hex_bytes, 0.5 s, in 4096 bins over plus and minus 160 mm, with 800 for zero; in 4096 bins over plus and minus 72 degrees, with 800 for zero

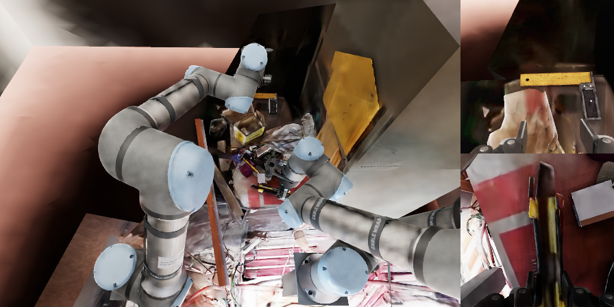R 192 929 377, -12 99 -4, 28 7 96, 29. L 86 741 770, 6 85 52, 100 -3 -7, 59. Camera 960, 0 86 51, 100 0 0

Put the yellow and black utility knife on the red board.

6927F190E7FF812795FF06D61E263D80080080020F
